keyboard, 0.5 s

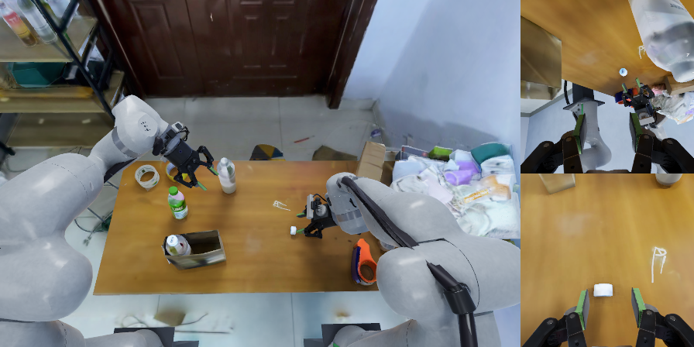R 165 1038 352, -67 74 5, 8 1 100, 57. L -155 840 431, 61 74 -30, 57 -14 81, 57. Camera 1108, 1 88 48, 100 -2 0

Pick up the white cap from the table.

R> d5 f20 s5 x1 L> d12 r3 s3 k3 q7 l1 x1
